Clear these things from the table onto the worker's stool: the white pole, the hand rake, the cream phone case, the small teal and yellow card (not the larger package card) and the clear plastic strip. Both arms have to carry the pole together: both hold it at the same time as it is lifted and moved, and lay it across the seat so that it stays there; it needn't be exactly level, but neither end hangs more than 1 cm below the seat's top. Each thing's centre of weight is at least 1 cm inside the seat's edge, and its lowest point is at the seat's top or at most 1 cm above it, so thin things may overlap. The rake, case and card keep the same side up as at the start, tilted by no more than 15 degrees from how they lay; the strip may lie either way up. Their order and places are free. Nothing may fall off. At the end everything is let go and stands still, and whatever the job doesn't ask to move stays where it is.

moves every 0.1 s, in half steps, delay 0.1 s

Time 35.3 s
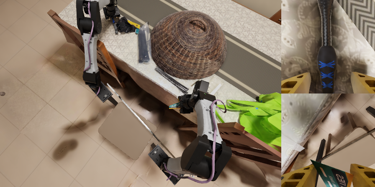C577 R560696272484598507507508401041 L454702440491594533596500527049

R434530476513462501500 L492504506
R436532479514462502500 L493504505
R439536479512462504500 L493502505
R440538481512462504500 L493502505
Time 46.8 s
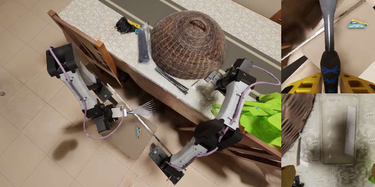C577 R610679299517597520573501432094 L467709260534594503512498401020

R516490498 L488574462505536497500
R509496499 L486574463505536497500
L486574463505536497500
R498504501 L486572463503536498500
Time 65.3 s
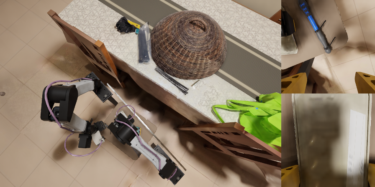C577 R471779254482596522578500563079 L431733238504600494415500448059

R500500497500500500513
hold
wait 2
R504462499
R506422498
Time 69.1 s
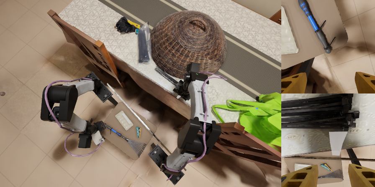C577 R562692290501600498574498432037 L431733238504600494415500448059

R494488492496504505500
R494488492496504505500
R495488493497504507500
R495488493499504506500
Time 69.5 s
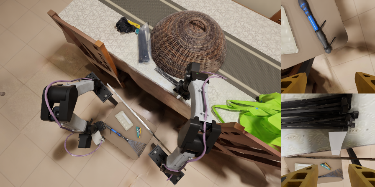C577 R562692290501600497573498432037 L431733238504600494415500448059

R497490495
R497494495
R496494498
R498494501
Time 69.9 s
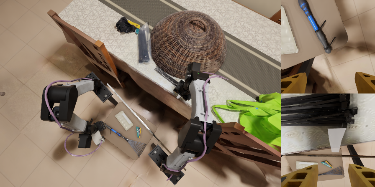C577 R562691289498600496572499431037 L431733238504600494415500448059

R501494502
R501494502
R501496502
R501496502
R501496502
R501496502
R501496502
R501496502
R501496502
R503502500
R504510499
R506524498
R508540494
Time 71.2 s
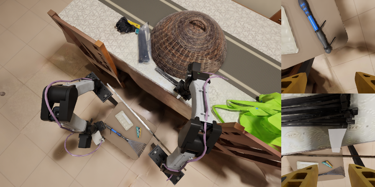C577 R562692289498600497572499430037 L431733238504600494415500448059

R508552494
R508558497
R506558501
R504558502
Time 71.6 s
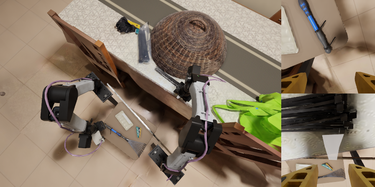C577 R563696288498600498571500430037 L431733238504600494415500448059

R502552499
R499552496494498502500
R499546491491498501500
R497540490491498501500
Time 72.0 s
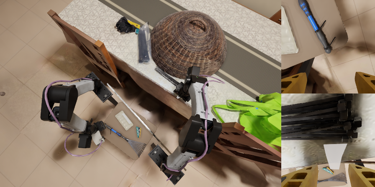C577 R564699290499600500571501430037 L431733238504600494415500448059

R496538488491498501500
R496536488491498501500
R495534486490498503500
R495534486490498503500
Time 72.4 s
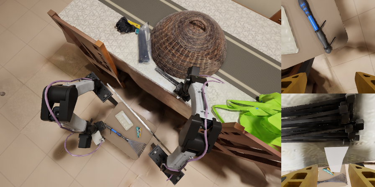C577 R564700290499600501571501430037 L431733238504600494415500448059

R495530486492498503495
R497520490494498502495
R498510494497498502494
R498508494498498501494
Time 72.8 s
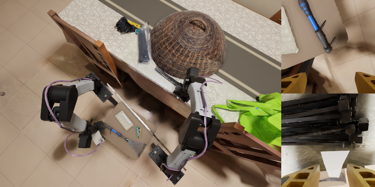C577 R564703289498600498571500430032 L431733238504600494415500448059

R498508494498500501494
R498508494497500500494
R498508494496500501494
R498508494496500501494
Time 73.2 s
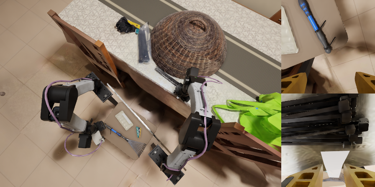C577 R564703289499600498572500430024 L431733238504600494415500448059

R497508495497500502494
R498508497498500501494
R498508497498500501494
R499508496497500500494
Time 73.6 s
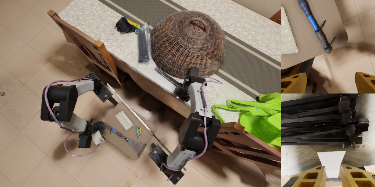C577 R564703289499600498572500430017 L431733238504600494415500448059

R498508494496500501495
R498508494496500501495
R499504496498500501507
R498500497
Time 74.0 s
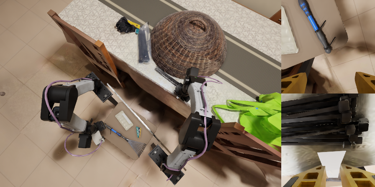C577 R564703289499600498572500430017 L431733238504600494415500448059

R498484497
R498470497
R499454496
R500440497
R502440506
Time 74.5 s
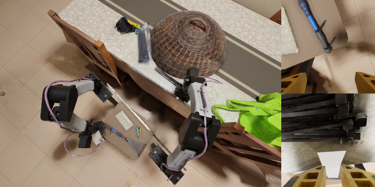C577 R563703287498600495572498430017 L431733238504600494415500448059

R504446512506500498500
R503456510506500498500
R504458512506500498500
R504460517508500497500
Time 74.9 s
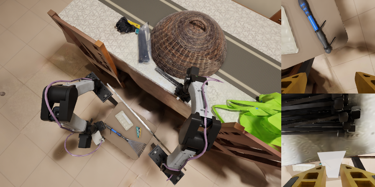C577 R563700286497600493572497430017 L431733238504600494415500448059

R504460517510500497500
R504468512509500499500
R502474506506500498500
R502476506506500498500
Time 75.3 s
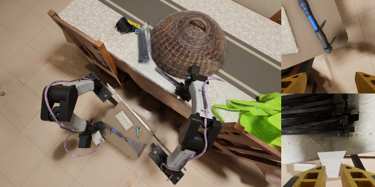C577 R564699288498600494572497430017 L431733238504600494415500448059

R503478508506500498500
R502484506
R501494504
hold
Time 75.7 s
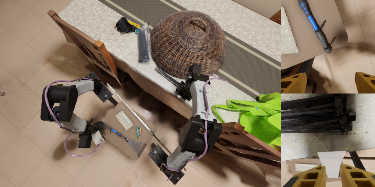C577 R564695289498600497572499430017 L431733238504600494415500448059

hold
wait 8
R477494482500498500500
R455484463500496500500
R446478455
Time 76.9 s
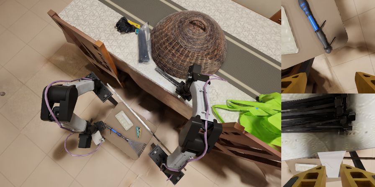C577 R563695287498600496572499430017 L431733238504600494415500448059

R433488457502492499500
R428506460504492499500
R429526455500492500500
R432540462502494499500
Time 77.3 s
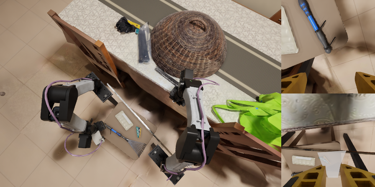C577 R553694279498600495576498435017 L431733238504600494415500448059

R436546475504494499500
R437550481507494500500
R437554483507494500500
R437556483507494500500
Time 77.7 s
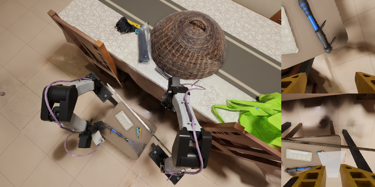C577 R542701273499600493580497440017 L431733238504600494415500448059

R438556485509496499500
R441558483508496501500
R443562482508496501500
R446564479507494500500
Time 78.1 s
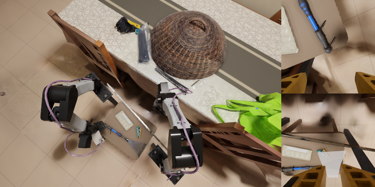C577 R533710269499600494583497444017 L431733238504600494415500448059

R443570479506494501500
R442576477503494500500
R445580475501496502500
R441580478500496500500
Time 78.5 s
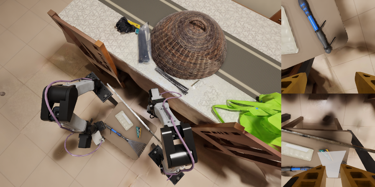C577 R524719265499600496586499449017 L431733238504600494415500448059

R437578483502496499500
R436576489503494500500
R441578483502494499500
R445580478500496500500
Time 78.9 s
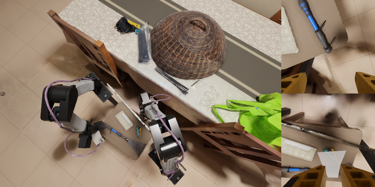C577 R513729263499600497589499455017 L431733238504600494415500448059

R448578475500496500500
R463576458500496500500
R477572443
R490568431500498500500
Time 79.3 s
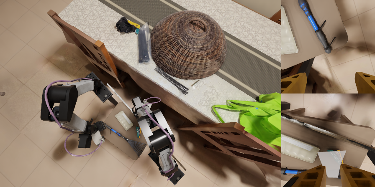C577 R505740259499600497591499459017 L431733238504600494415500448059

R503564422
R509560423500498500500
R513556422
R516556422503498500500
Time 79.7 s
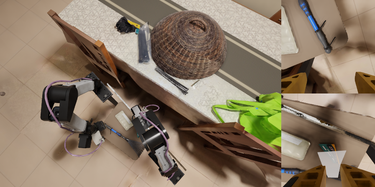C577 R506748247500600495592498462017 L431733238504600494415500448059

R519554423
R521552426
R520556432504500502500
R519562437505500504500
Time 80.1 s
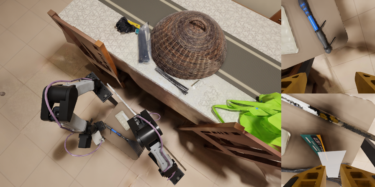C577 R510756234501600494593497464017 L431733238504600494415500448059

R517562441505500504500
R512566458505502504500
R504562475507502503500
R501558487507502503500
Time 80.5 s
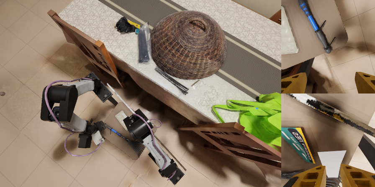C577 R512766226501600495594497465017 L431733238504600494415500448059

R500548490505502504500
R504538488
R508526484
R510522483
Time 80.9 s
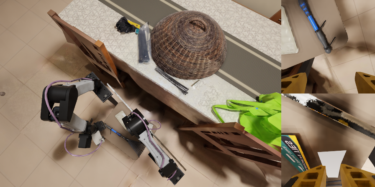C577 R511773226499600498593500464017 L431733238504600494415500448059

R511520480
R512522479
R514522478
R514522475
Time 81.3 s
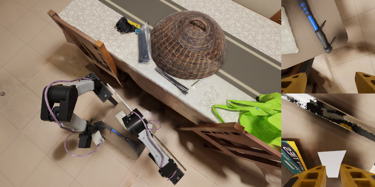C577 R511776227498600499593501464017 L431733238504600494415500448059

R514520475
R516514474497502495500
R514508475
R515506477
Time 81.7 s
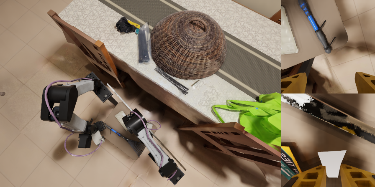C577 R511779227498600499593502464017 L431733238504600494415500448059

R515504477495500496500
R517504476495500496500
R519504475495500496500
R518504477495500496500
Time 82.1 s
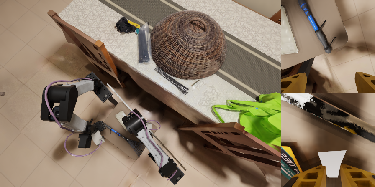C577 R511779227498600499593502464017 L431733238504600494415500448059

R513500481
R507500490
hold
hold
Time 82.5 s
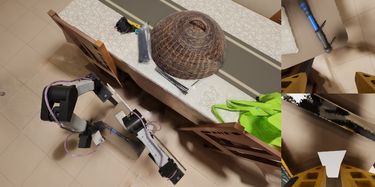C577 R513779224499600497593500464017 L431733238504600494415500448059

hold
hold
hold
R502500499500500500519
R500500500500500500519
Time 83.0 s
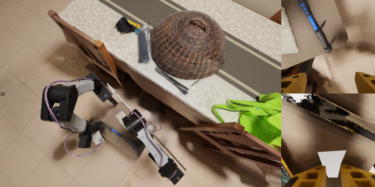C577 R513779224499600497593500464020 L431733238504600494415500448059

R500500500500500500512
hold
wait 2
R495462506499500498500
R492426513498500497500
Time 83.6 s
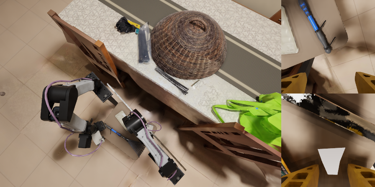C577 R513779224499600497593500464035 L431733238504600494415500448059

R473420538493500493500
R452438568491498491500
R452462568486496488500
R463474558480496482500
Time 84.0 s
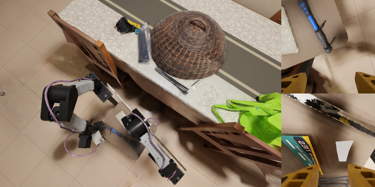C577 R507770232500600496593499464035 L431733238504600494415500448059

R475476547474494477500
R482476540473494475500
R517464517484496484500
R565456481493498490500
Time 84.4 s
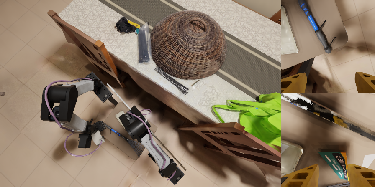C577 R498768244504599490594492466035 L431733238504600494415500448059

R577460460494500492500
R573458478504500499500
R543460516519498509500
R537456528525496514500
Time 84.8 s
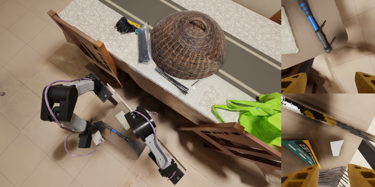C577 R511763233509598481592485465035 L431733238504600494415500448059

R529464531522496511500
R524474530521496509500
R516478533521496509500
R516478533520496508500
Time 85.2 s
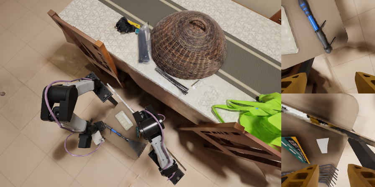C577 R518759231504599486593491464035 L431733238504600494415500448059

R515478531517496507500
R511482529516496506500
R508482529516496506500
R507482527515496504500
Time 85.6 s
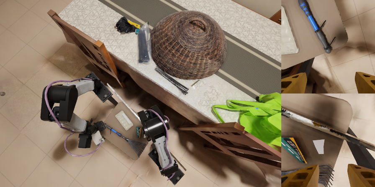C577 R522757231502600490593495463035 L431733238504600494415500448059

R507482527513498505500
R508484529513498505500
R504486529512498504500
R500488527512498504500
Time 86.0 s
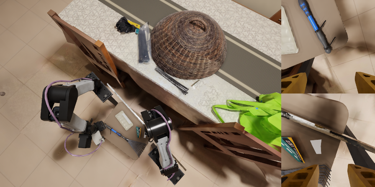C577 R524756231501600492593497463035 L431733238504600494415500448059

R495490528510496503500
R494490529510498503500
R494490529510498503500
R494490529510498503500
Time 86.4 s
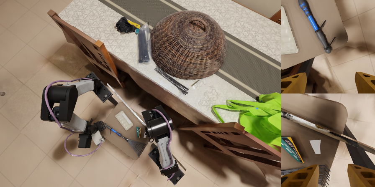C577 R524755231500600493593497464035 L431733238504600494415500448059

R495492523508498501500
R498496514
hold
hold
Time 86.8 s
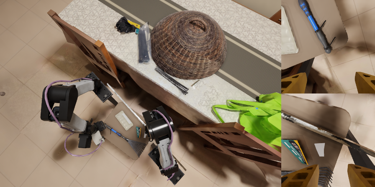C577 R523754234499600497594500465035 L431733238504600494415500448059

hold
hold
hold
hold
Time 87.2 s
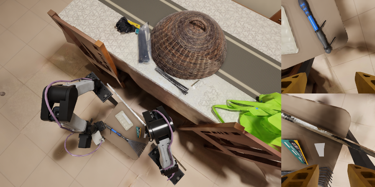C577 R523754234499600497594500465035 L431733238504600494415500448059

hold
hold
hold
hold
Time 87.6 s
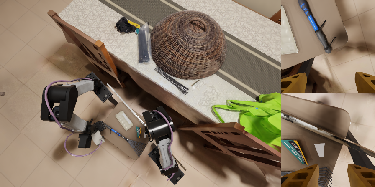C577 R524754234499600497594499465035 L431733238504600494415500448059

hold
hold
hold
hold
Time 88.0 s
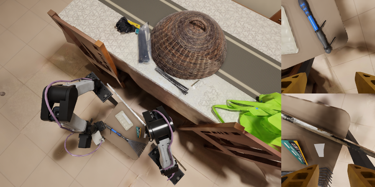C577 R524754234500600497594499465035 L431733238504600494415500448059

done
